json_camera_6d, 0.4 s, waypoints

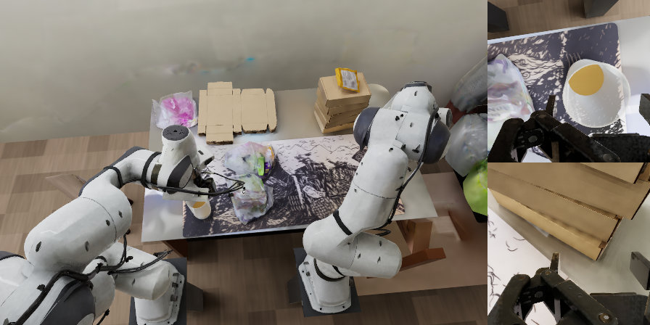R 551 -179 1331, -49 -8 87, 68 -65 33, 76. L -169 118 1046, 2 58 82, -100 -3 4, 88. Camera 1165, -2 -46 -89
{"right": {"position": [0.551, -0.179, 1.331], "rotation": [-0.540, -0.751, -0.379, 0.681, -0.655, 0.328], "gripper": 0.076}, "left": {"position": [-0.169, 0.118, 1.046], "rotation": [-0.044, 0.815, -0.577, -0.999, -0.026, 0.038], "gripper": 0.088}}

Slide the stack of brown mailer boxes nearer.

{"right": {"position": [0.551, -0.179, 1.335], "rotation": [-0.540, -0.751, -0.381, 0.682, -0.655, 0.324], "gripper": 0.076}, "left": {"position": [-0.169, 0.117, 1.044], "rotation": [-0.044, 0.815, -0.578, -0.999, -0.027, 0.038], "gripper": 0.088}}
